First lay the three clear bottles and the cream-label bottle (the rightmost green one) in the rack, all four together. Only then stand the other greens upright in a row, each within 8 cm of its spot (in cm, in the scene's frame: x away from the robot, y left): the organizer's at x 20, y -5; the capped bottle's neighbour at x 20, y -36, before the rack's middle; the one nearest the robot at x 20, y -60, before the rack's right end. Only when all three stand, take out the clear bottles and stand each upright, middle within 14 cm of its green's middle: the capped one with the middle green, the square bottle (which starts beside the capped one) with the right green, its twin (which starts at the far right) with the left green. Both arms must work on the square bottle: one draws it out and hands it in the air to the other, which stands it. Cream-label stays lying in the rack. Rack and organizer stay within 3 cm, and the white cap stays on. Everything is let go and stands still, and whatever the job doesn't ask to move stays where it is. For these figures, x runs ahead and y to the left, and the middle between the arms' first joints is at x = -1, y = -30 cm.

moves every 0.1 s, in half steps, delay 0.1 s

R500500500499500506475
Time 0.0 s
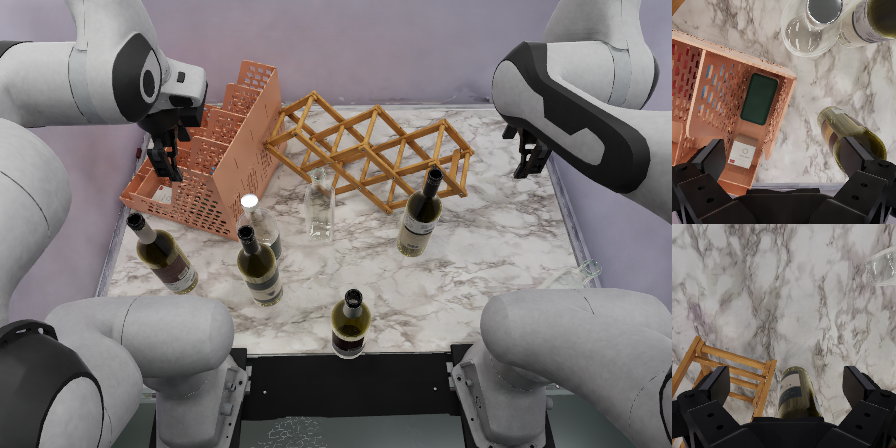C561 R589661375503600501503501400085e590579255 L434661372500600500502500400085e438579253

R498498500498500510475
R496498501496500524478
R494498501492498537493
R491500503490498549500
R489502504487498555500
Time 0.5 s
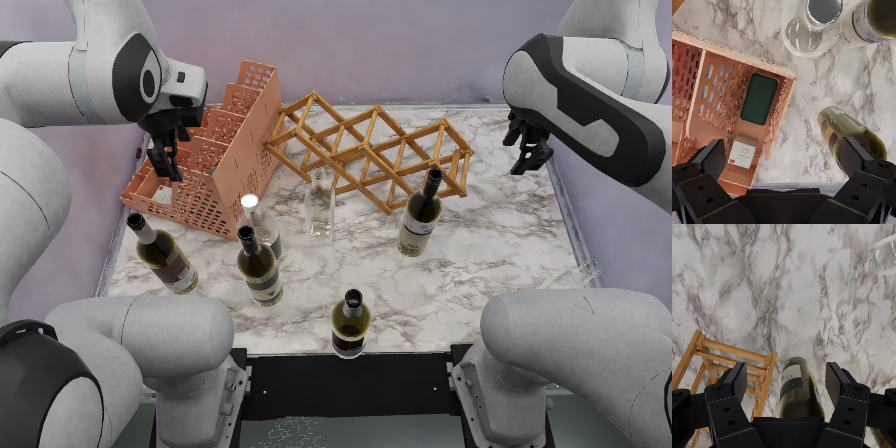C561 R588661375493600501502501400060e592579256 L434661372500600500502500400085e438579253

R480508509486496556500
R476512512484496556500
R470516511484496556500
R466518510486498556500
R461520505489498555500
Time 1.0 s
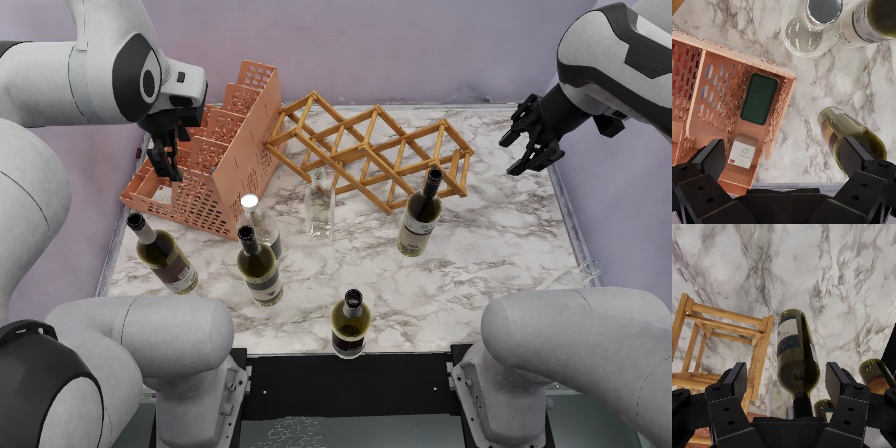C561 R586661375460591496502497400060e597577261 L434661372500600500502500400085e438579253

R457522501491498555500
R448526493493498556500
R442530486494500556500
R437534475497500554500
R438534469498502548500
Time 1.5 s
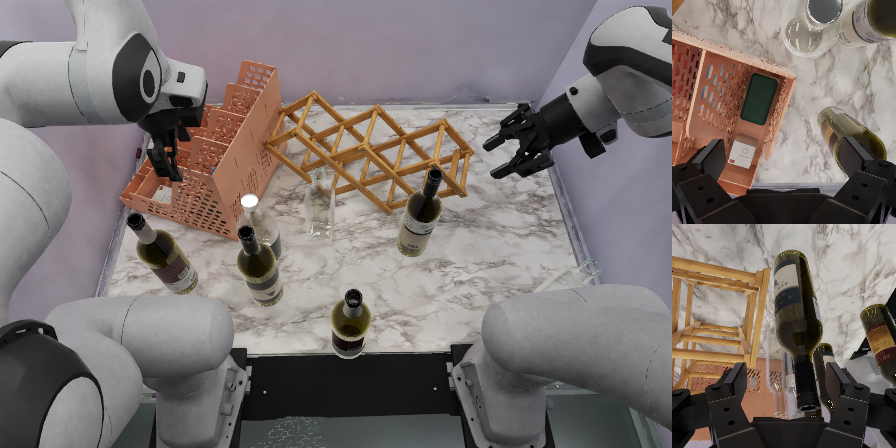C561 R578665375432573495502494400060e602575268 L434661372500600500502500400085e438579253

R445530468501502541500
R459520477501500529500
R465516480502500523500
R468512484505500521500
R468512484505500521500
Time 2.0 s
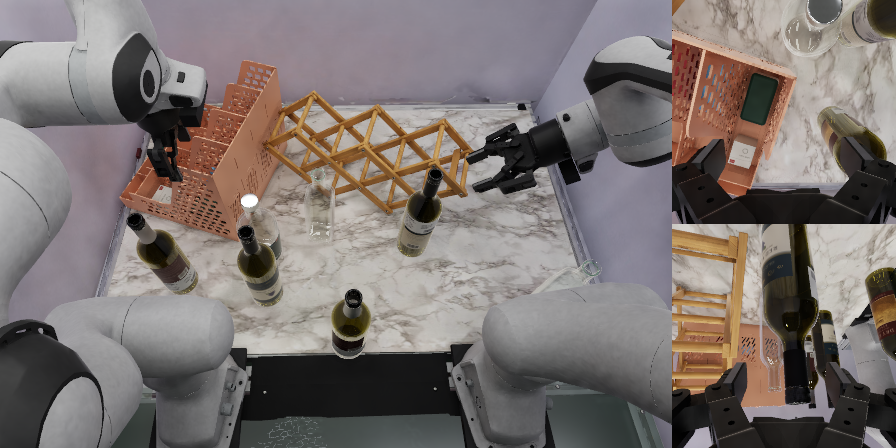C561 R571669371419558496501495400060e604575269 L434661372500600500502500400085e438579253

R470512485505500521500
R474512483505502519500
R476512486505502517500
R476512488505502517500
R475512490507502517500
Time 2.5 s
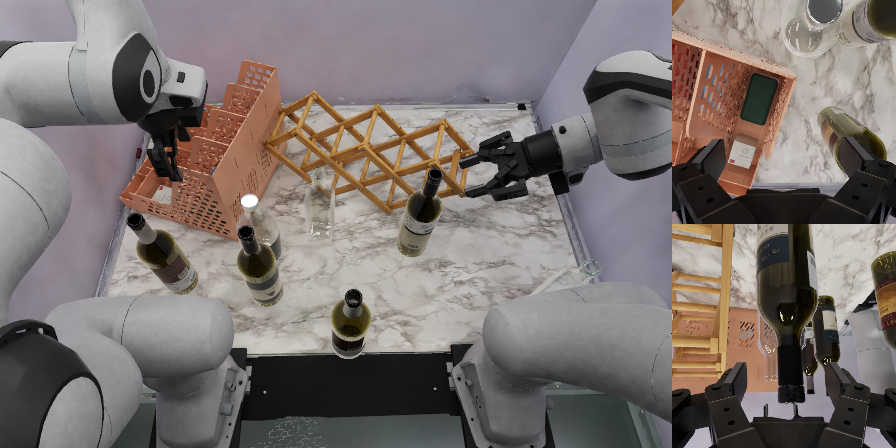C561 R567670369414550498501497400060e605575269 L434661372500600500502500400085e438579253

R479510492506500513500
R485510493505500509500
R490508496503500507500
R492506499
R492506499
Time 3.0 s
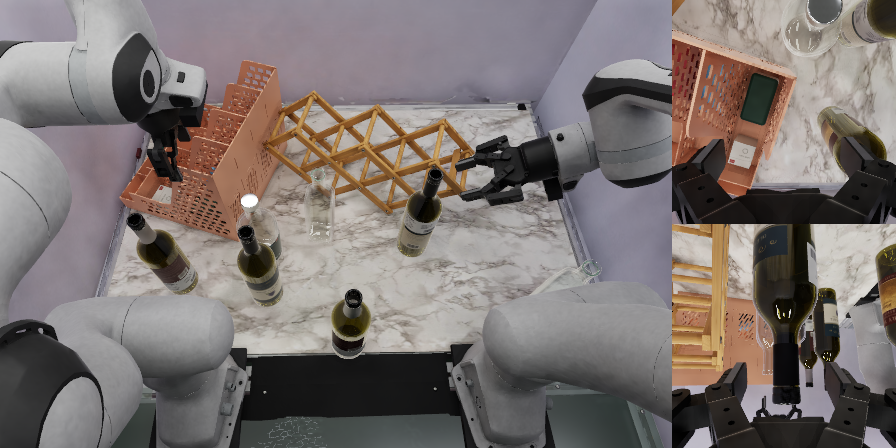C561 R566670368411546499501499400060e606575270 L434661372500600500502500400085e438579253

R492506499
R492506499
R496508499
R498506502
R500504502
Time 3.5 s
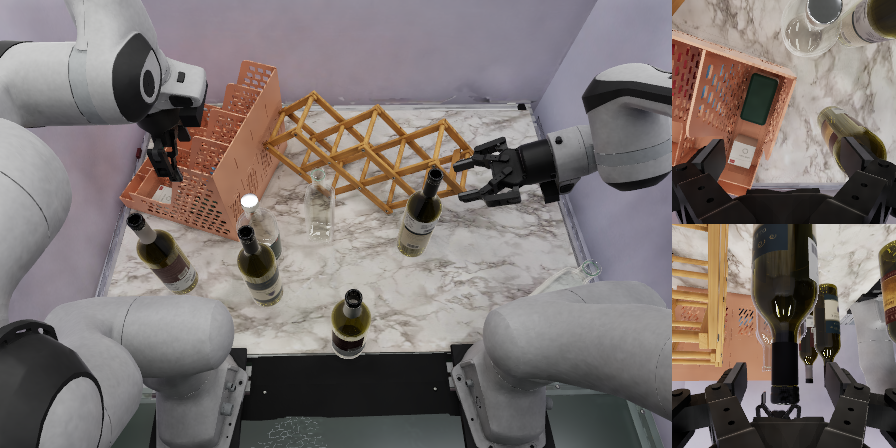C561 R564671368410544499501500400060e607575270 L434661372500600500502500400085e438579253

R502504502
hold
hold
hold
hold
hold
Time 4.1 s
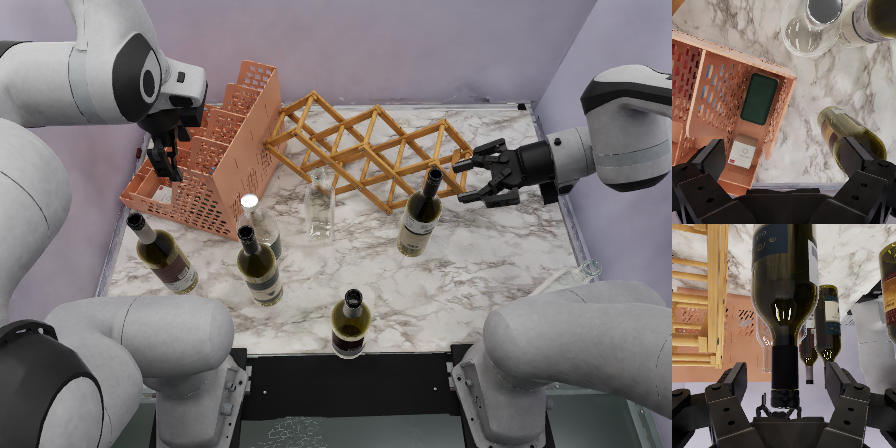C561 R564671368410544499501500400060e607575270 L434661372500600500502500400085e438579253

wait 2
R489500502
R479504503
R464514500
R448524497
R438532493
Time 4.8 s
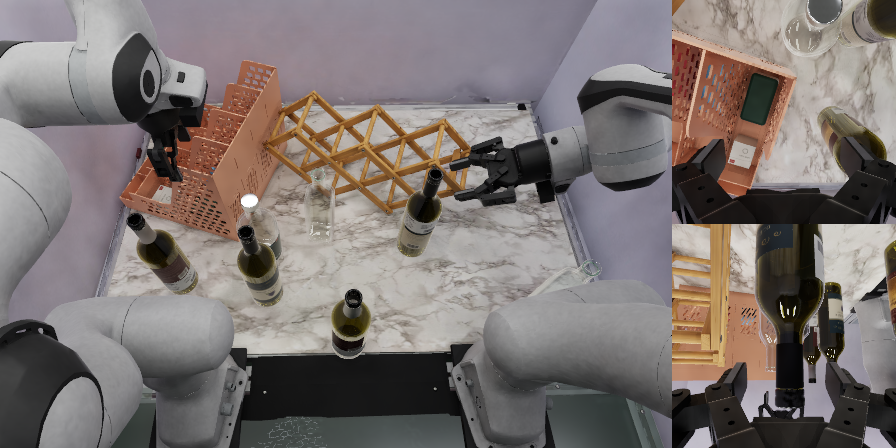C561 R562671369410544500500500400060e607575271 L434661372500600500502500400085e438579253

R435538491
R445534491
R455528490
R473518491498500498480
R485510493500500498480
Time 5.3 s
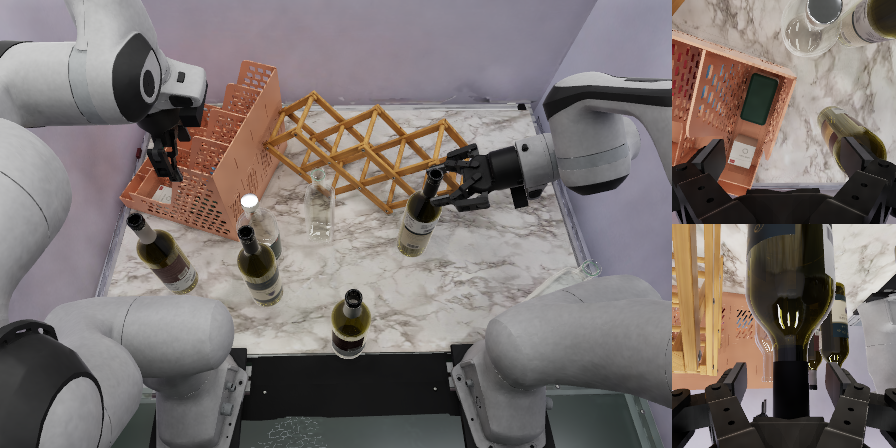C561 R552677369410544499500500400059e607574275 L434661372500600500502500400085e438579253

R493504495500500498483
R495502495
R495502493
R495502493
R495500493
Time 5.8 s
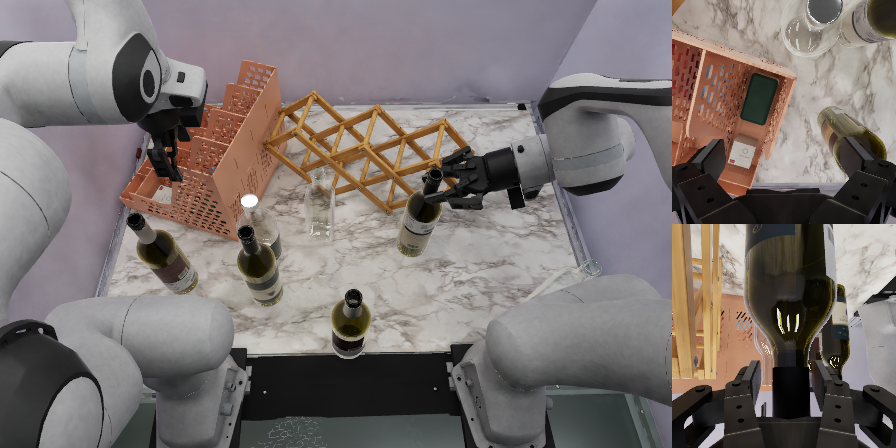C561 R551677369410545499500500400040e606573276 L434661372500600500502500400085e438579253

R497500495
R499498496
R500496498
R502496498
R502496500502502500460
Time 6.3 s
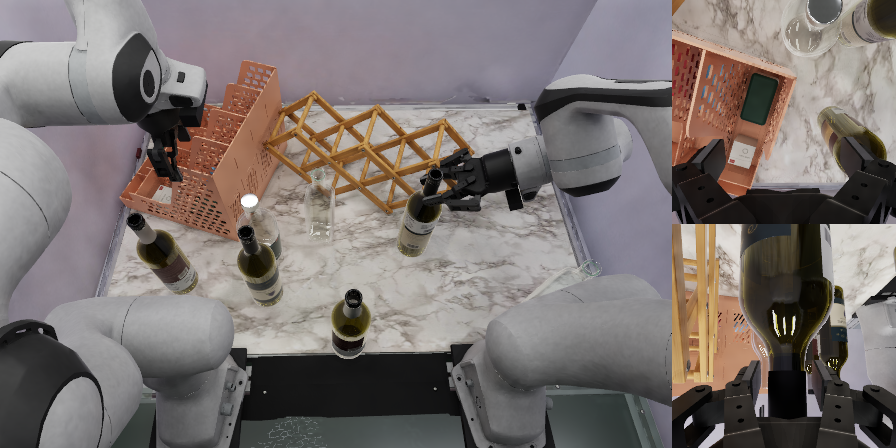C561 R550678368411545499501499400040e606573276 L434661372500600500502500400085e438579253

R502494500502502500460
R502494498502500500463
R500494498500500502472
R502494498500500502472
R502494498500500502472
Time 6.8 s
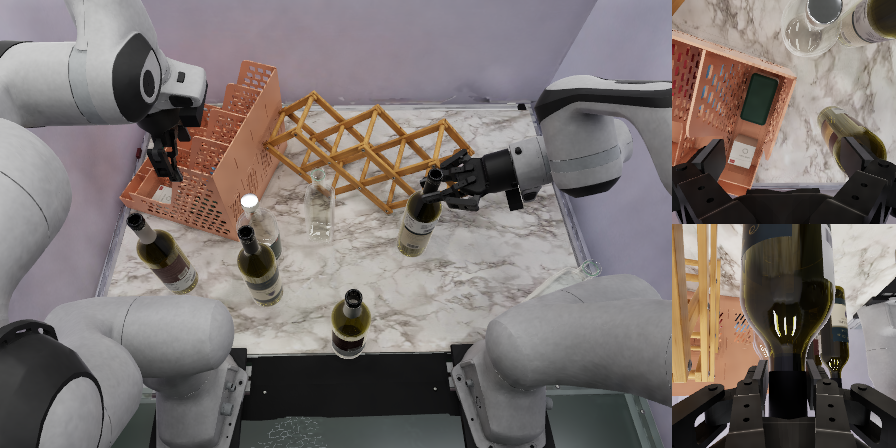C561 R551678368411545499500500400028e606574276 L434661372500600500502500400085e438579253

R500494498
R500494498
R500494498
R500494500
R498482500
R498470500
R498444500
R500420498
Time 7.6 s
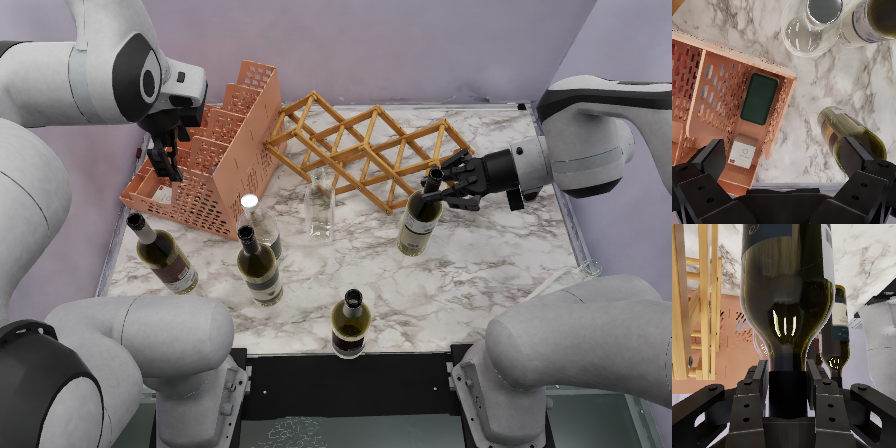C561 R551677368411545500500500400028e606574274 L434661372500600500502500400085e438579253

R500418498
R502424500e496518438
R504448501e495512461
R504470501
R506486503494498497490
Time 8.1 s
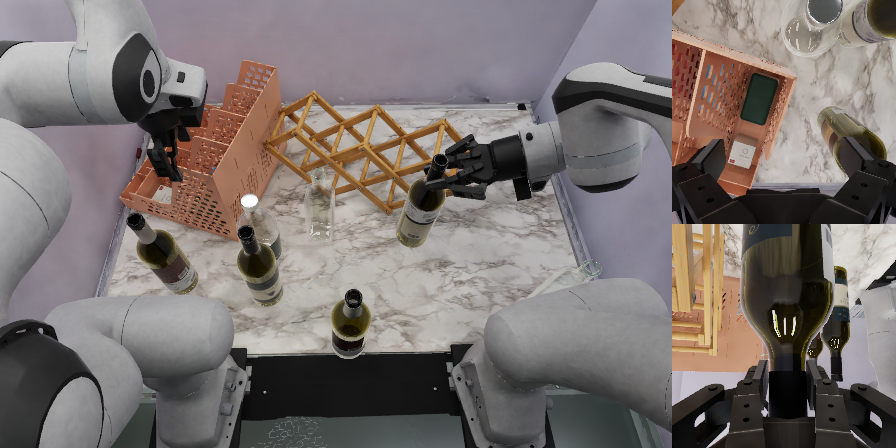C561 R550666368410543501499502400028e607577264 L434661372500600500502500400085e438579253

R504494503494498497490
R504496503494496497490
R504496503494496497490
R503494505494498497490
R503494507
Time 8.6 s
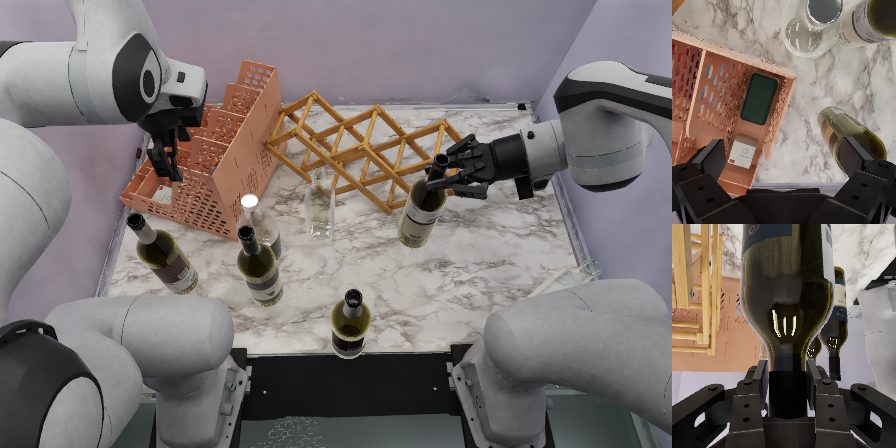C561 R550666367410544500500501400028e606577263 L434661372500600500502500400085e438579253

R501496506
R501500504
hold
R500504502
R500506502
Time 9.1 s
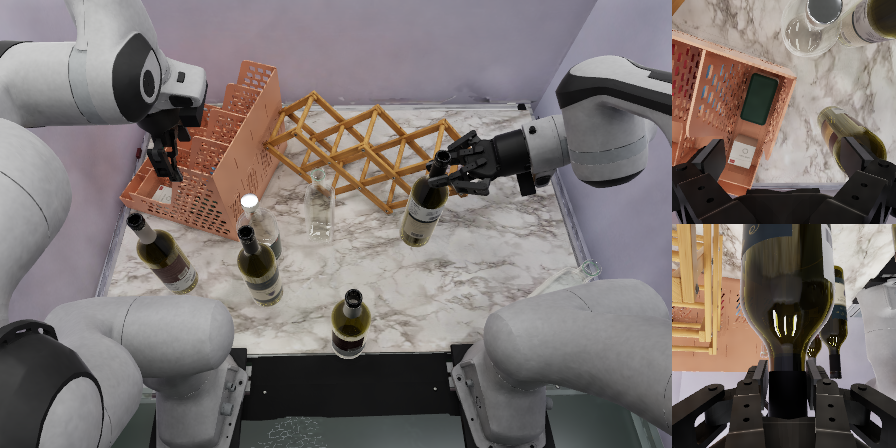C561 R551664368411545500500500400028e606577263 L434661372500600500502500400085e438579253

R498500502494500499490
R495494503490500498490
R488480512476504498490
R482468521464506498490
R471452538454508496490
R461442552448508497490
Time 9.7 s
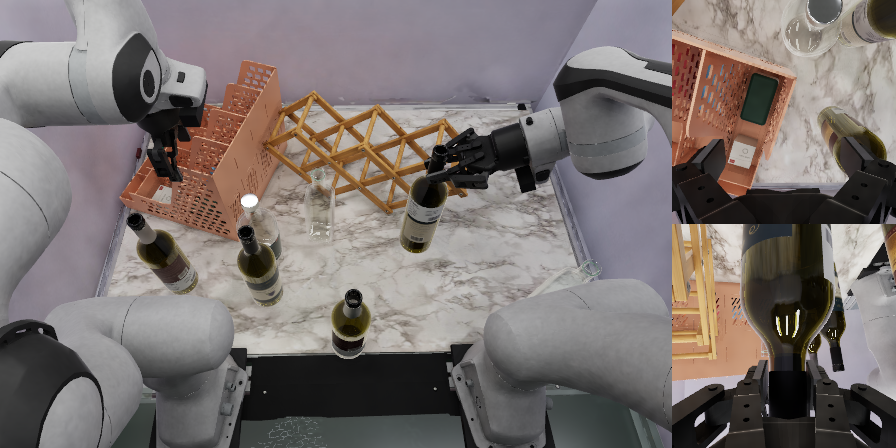C561 R549662369411545496498487401028e605576266 L434661372500600500502500400085e438579253

R447434572445508499490
R436428588445510501490
R433434596451510502490
R434444598455510504490
R439450595459510505490
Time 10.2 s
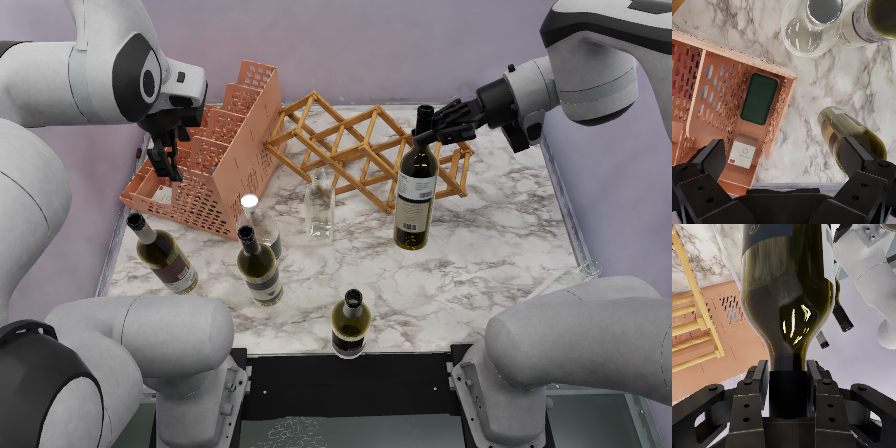C561 R542649380412545486492456411028e602572278 L434661372500600500502500400085e438579253

R456466570471510505490
R457468572473510505490
R457466574472512507490
R451458583468512509490
R457462572474510508490
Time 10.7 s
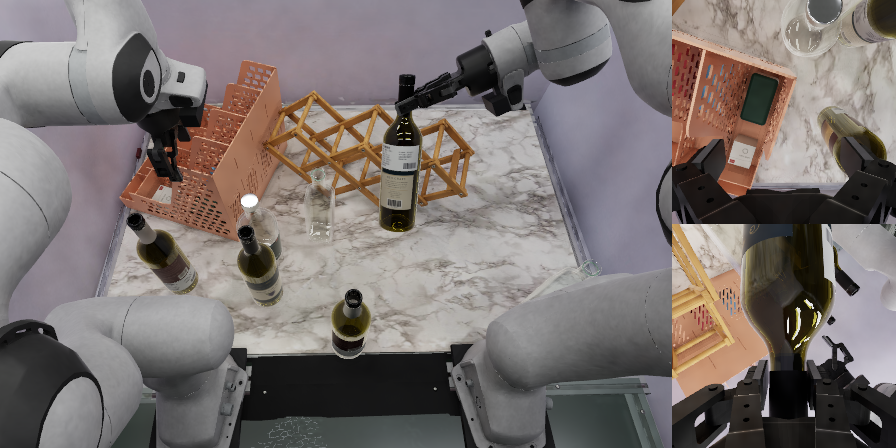C561 R534644392411542481488439421028e597571294 L434661372500600500502500400085e438579253

R456468580472510507490
R455474586470512509490
R451474595466512508490
R460478580472510507490
R461484587472510509490
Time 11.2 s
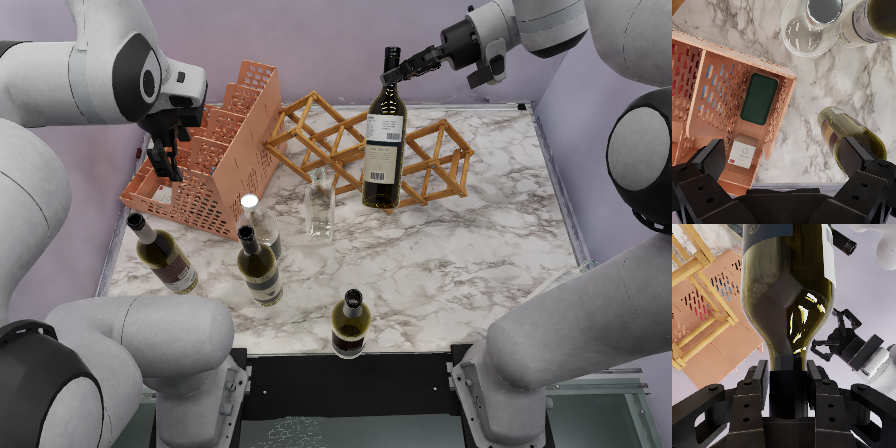C561 R528640405409537479486426434028e591572307 L434661372500600500502500400085e438579253

R462488591472512509490
R461490599468514511490
R467490584474512510490
R471498586472510509490
R474504591470512511490
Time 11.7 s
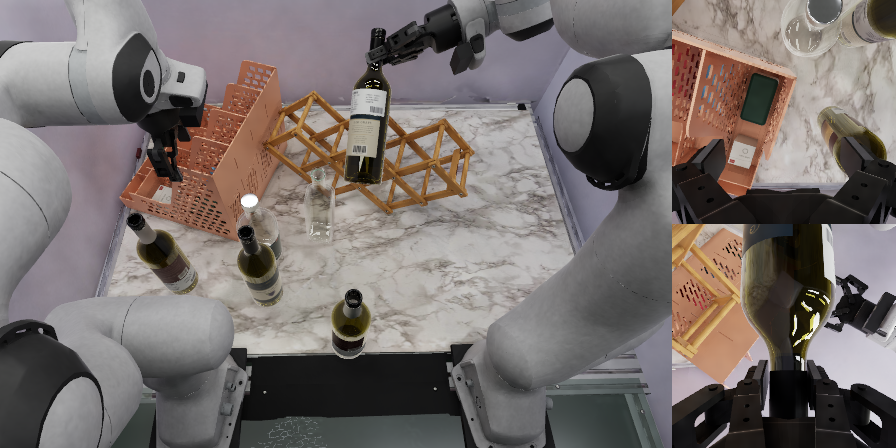C561 R522641419408531477485416448028e585577322 L434661372500600500502500400085e438579253

R475508599467512513490
R484504584474512512490
R487514585474512512490
R489520585471512513490
R488524591467512515490
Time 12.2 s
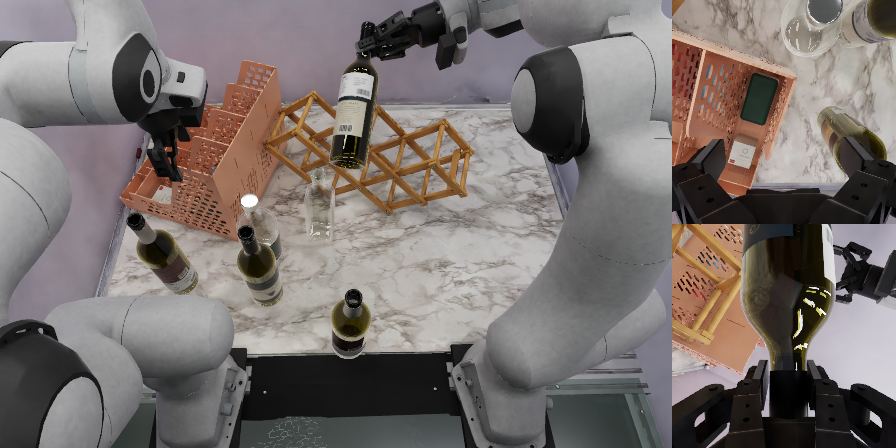C561 R518647433406524477486408464028e581586338 L434661372500600500502500400085e438579253

R489516577473510514490
R491528576473510516490
R492536572471510515490
R493542574467512517490
R495532562473510516490
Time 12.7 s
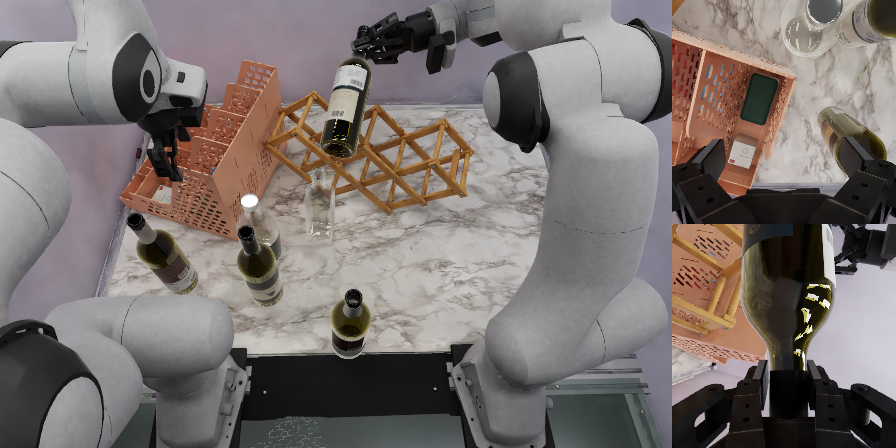C561 R516656443404516477489403479028e579595349 L434661372500600500502500400085e438579253

R497532554475510516490
R498526546477508516490
R497520540479508515490
R498512536481508515490
R499506532484508513490e518530523
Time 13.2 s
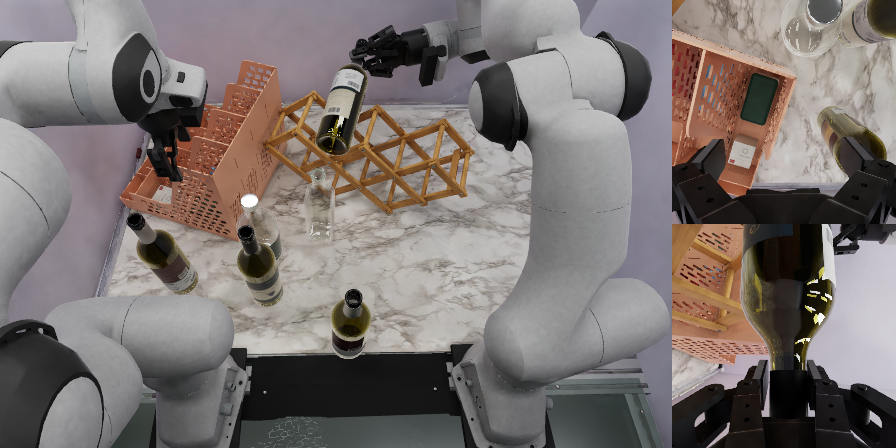C561 R516667449403508478494400493028e579606358 L434661372500600500502500400085e438579253

R499498530486508512490
R502494527488508510490
R502494525490508509490
R500494522493508507490
R499496520495508505490
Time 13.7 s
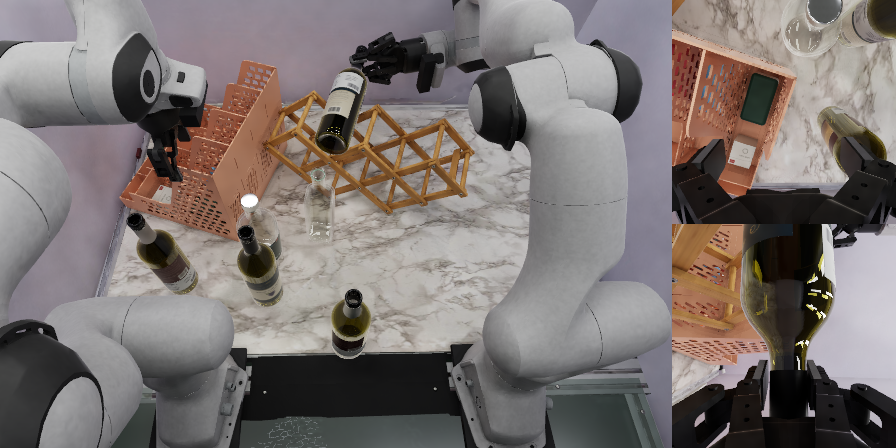C561 R516672451402503478497400498028e581610361 L434661372500600500502500400085e438579253

R497494520495508505490
R497490520495508505490
R499486520497508506490
R499482520497508506490
R499480520497508506490
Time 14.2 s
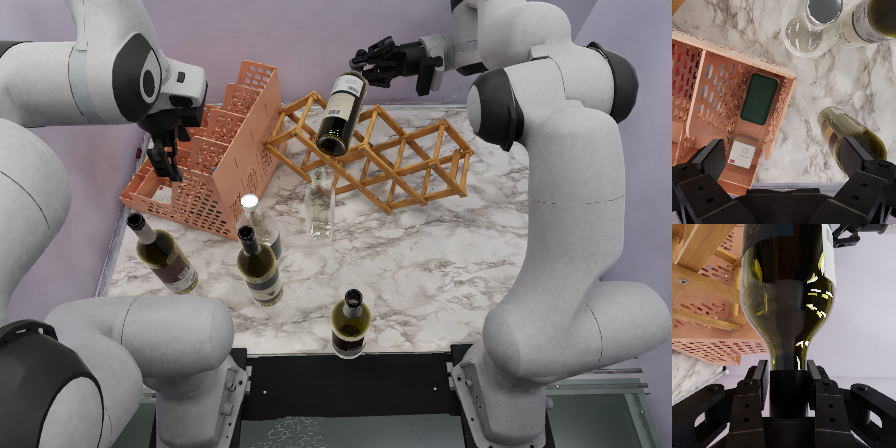C561 R516674451402503478497400499028e581612362 L434661372500600500502500400085e438579253

R499478520497508506490
R499478520497508506490
R499482518497506506490
R498488512497506504490
R499494508
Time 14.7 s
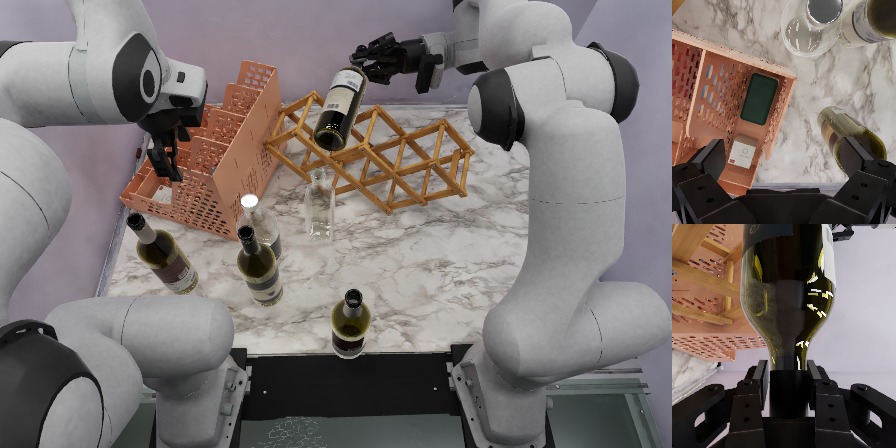C561 R516672453402501480499400500028e581612362 L434661372500600500502500400085e438579253

hold
hold
hold
hold
hold
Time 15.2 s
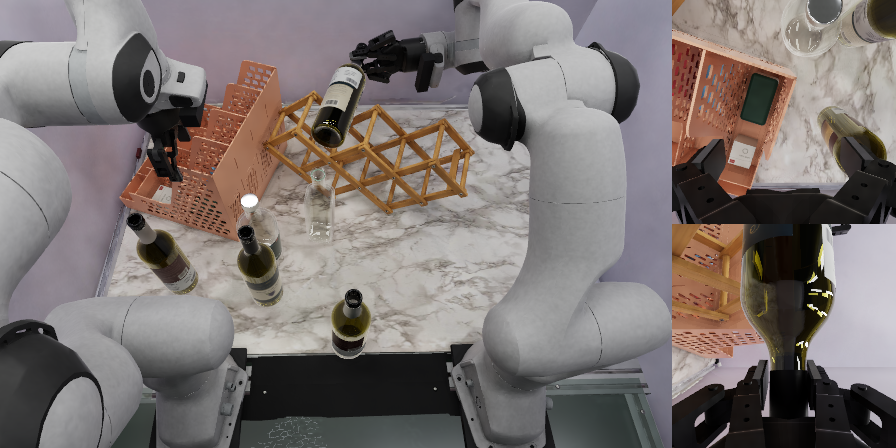C561 R516672454402500482500400500028e581612362 L434661372500600500502500400085e438579253

hold
R499512496
R499524496
R499534496
R499540496
R499540496
R499534496
R498524498
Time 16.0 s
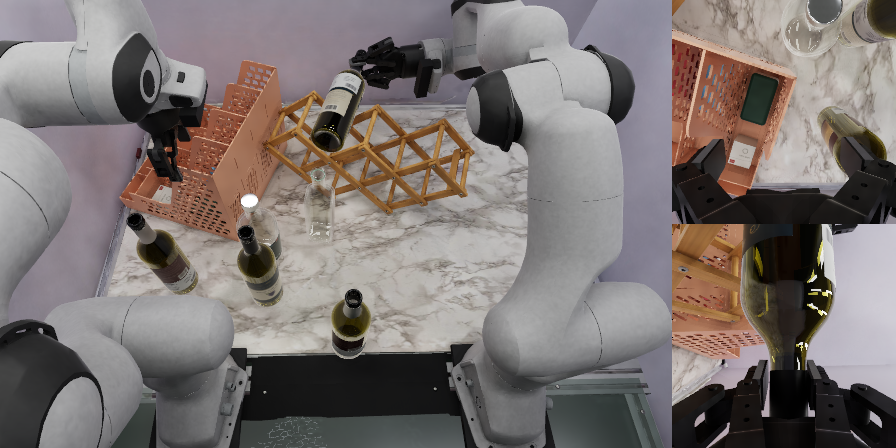C561 R516677453402500482499400503028e581614363 L434661372500600500502500400085e438579253

R498520498506498501490
R498520500506498501490
R498522500506498501490
R498522500506498501490
R500518502508498501490
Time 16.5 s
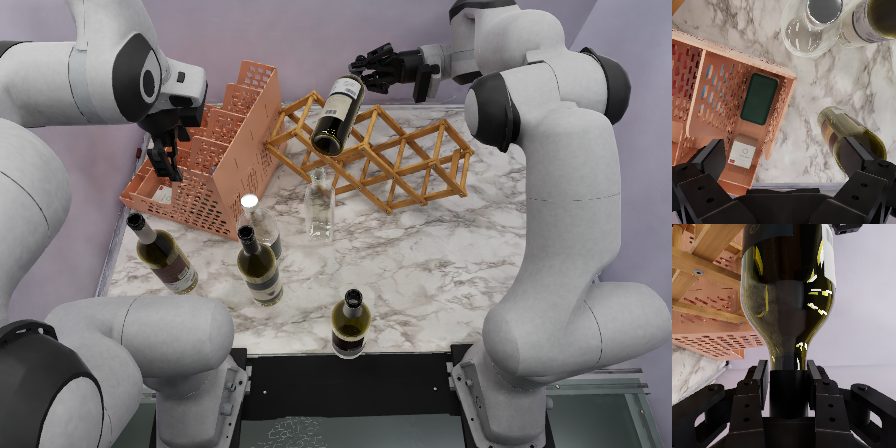C561 R516680453402500482499400504028e581615364 L434661372500600500502500400085e438579253

R500512502508498501490
R499508504508498501490
R499506504508498501490
R499504504508498501490
R500506502
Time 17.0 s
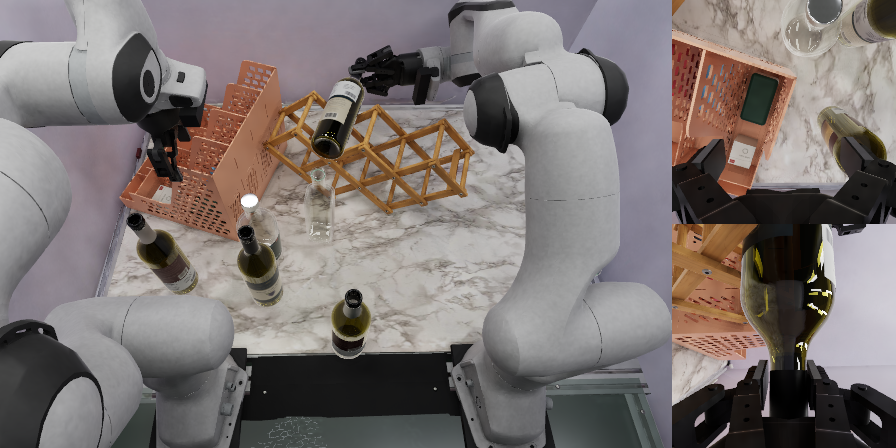C561 R515681453402500482499400502028e581616364 L434661372500600500502500400085e438579253

R500504502
hold
hold
hold
R501502496
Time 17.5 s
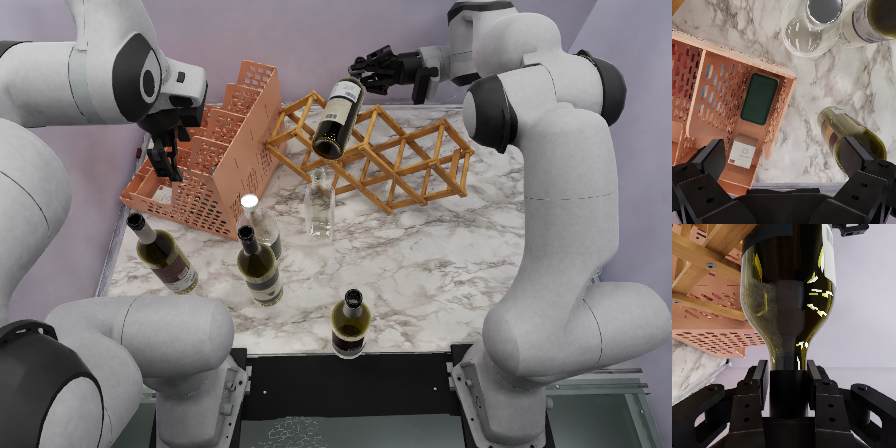C561 R515681454402500482499400500028e581617365 L434661372500600500502500400085e438579253

R501502496
R501502496500500500532
R501502496498500500532
R501502496498500500532
R500504498498500500522
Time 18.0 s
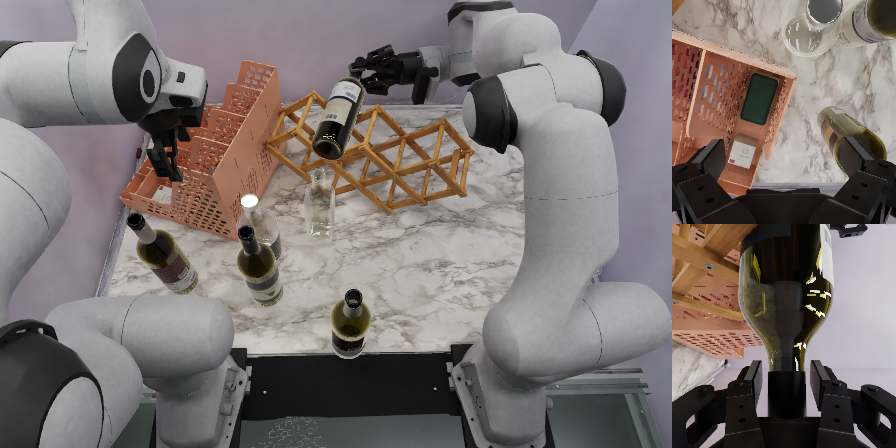C561 R515681453402500481500400500044e581617365 L434661372500600500502500400085e438579253

R502506500498500498510
R502506500
R502506500
R502506500
R502506500
R502506500
R500504500
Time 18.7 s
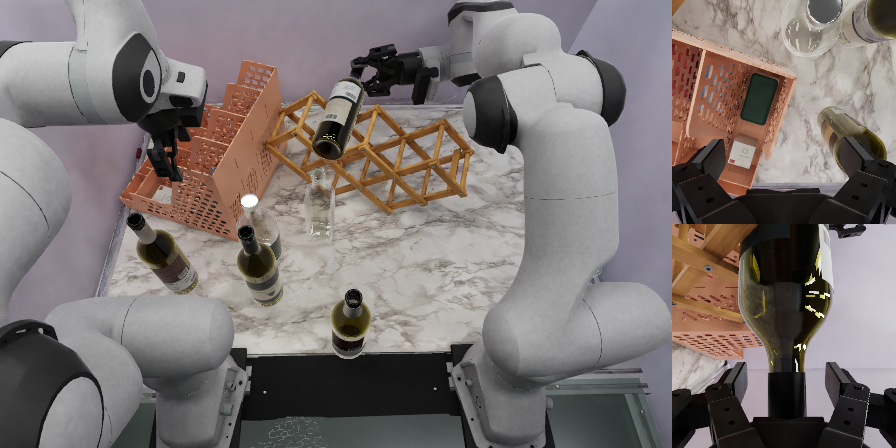C561 R515681453402499481500400501060e581617365 L434661372500600500502500400085e438579253

hold
R516502503
R530502505
R559502510
R583502514
R583502512
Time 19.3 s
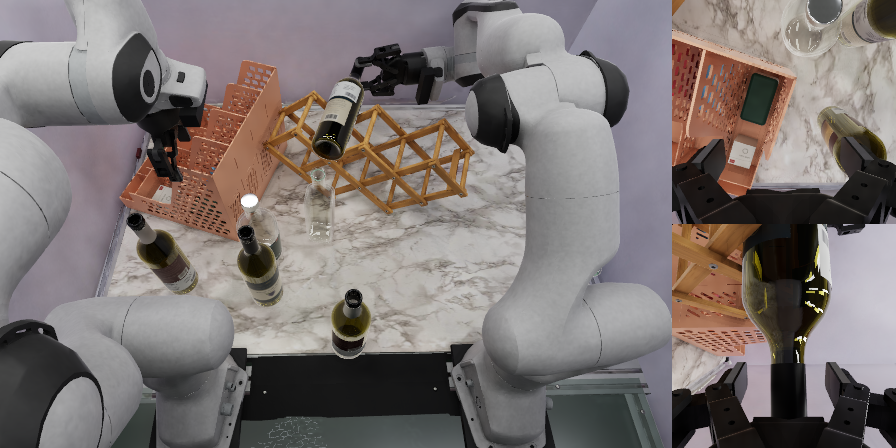C561 R519681455401499483500400501060e583617365 L434661372500600500502500400085e438579253

R581494504
R572486496502494498500
R547468474497490491525
R528452454493484485525
R514430429486478475523
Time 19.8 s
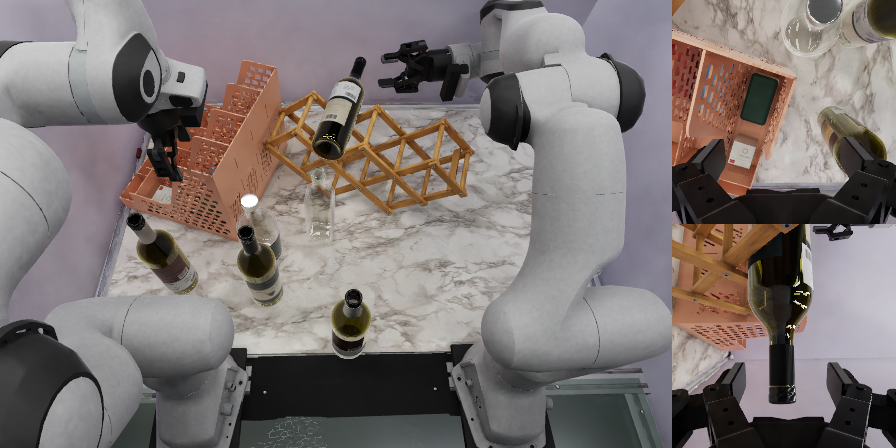C561 R534680455402500482500400502068e588617366 L434661372500600500502500400085e438579253

R510410408481472466510
R513400389480470462500
R518398373478468460500
R522412372482472464500
R523430378483476469500e494406426
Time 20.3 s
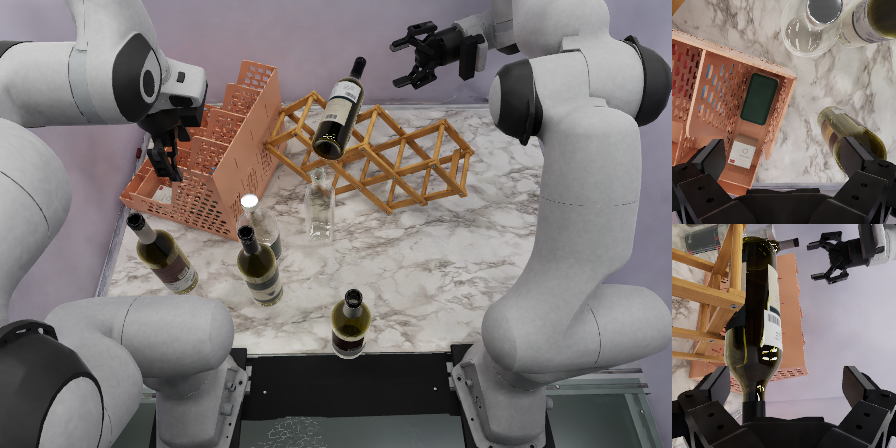C561 R537665442408515463479403512084e587606359 L434661372500600500502500400085e438579253

R526444385485478471500
R517466412489486482500
R519470412489486484500
R522474406489484482500
R528472395488478478500
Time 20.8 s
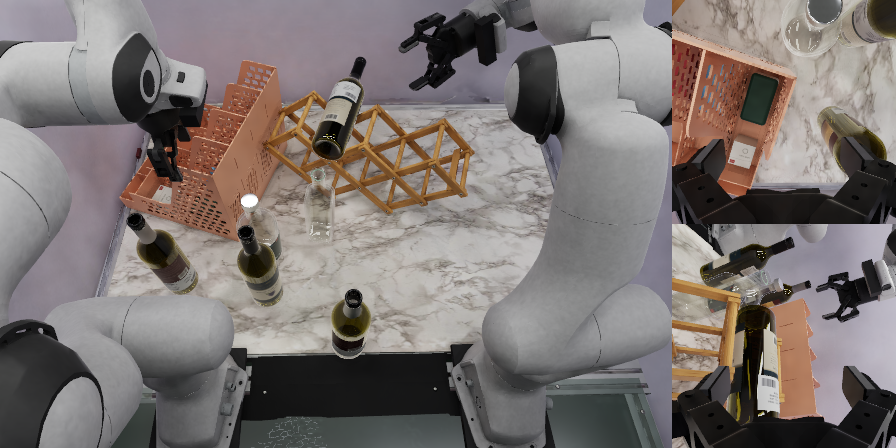C561 R542656427417526451463409516084e587596351 L434661372500600500502500400085e438579253

R520474416491484482500
R525472413493484483500
R532476408491482480500
R540478395490478478500
R529482416493484483500
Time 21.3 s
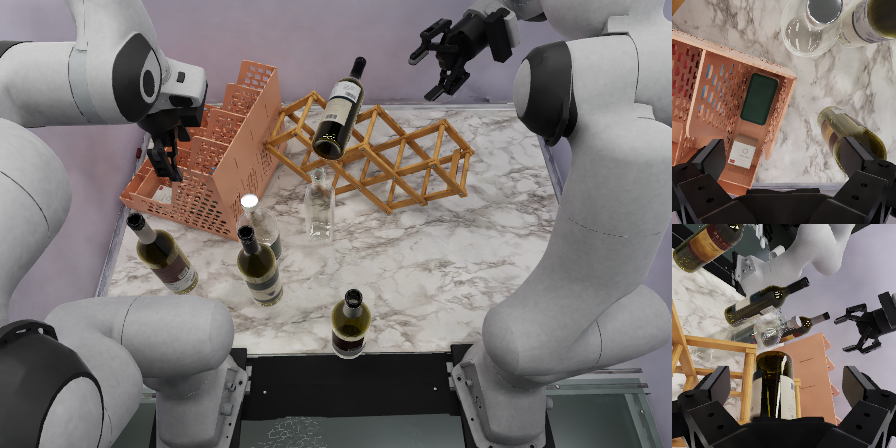C561 R548652412428532438448416516084e587590345 L434661372500600500502500400085e438579253

R531486414493484483500
R538492409493482481500
R548494397490478478500
R535494417493484485500
R537496415493484485500
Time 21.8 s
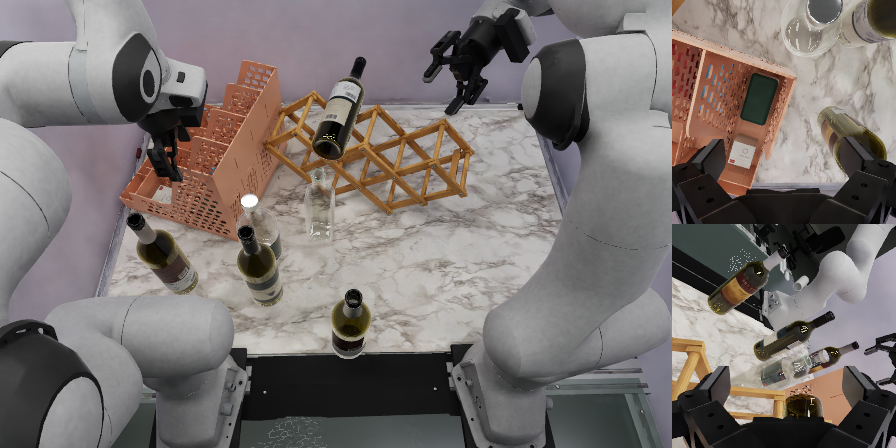C561 R555651401439537430437423514084e587587341 L434661372500600500502500400085e438579253

R544502410493482483500
R554506400491478480500
R539504417494482487500
R541508416496480487500
R547512413496478485500
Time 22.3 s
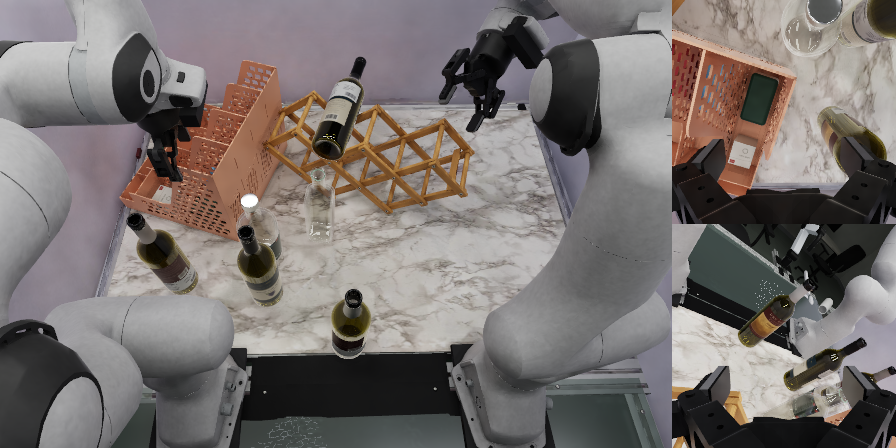C561 R563653390451539422427433512084e587583336 L434661372500600500502500400085e438579253

R557518404495474483500
R544512420498480489500
R544516420498480489500
R551522417496478487500
R560532411497476483500
